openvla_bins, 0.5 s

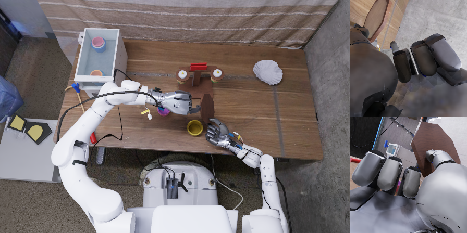R 162 8 1119, -52 -67 -53, 79 -14 -60, 6, tips -42 -157 225, -42 -168 226, -22 -142 136, 2 -144 130, 17 -149 127. L 71 -47 1013, 46 -23 86, 88 -3 -48, 46, tips -76 142 216, -75 197 217, -40 149 120, -16 154 117, 1 158 112. Camera 1221, 1 -38 -93

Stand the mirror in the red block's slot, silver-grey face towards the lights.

110 118 124 133 116 126 0 128 128 128 128 128 128 128 128 128 128 128 128 128 128 128 128 128 128 128 128 128 128 128 128 128 128 128 128 128 128 128 128 128 128 128 128 128
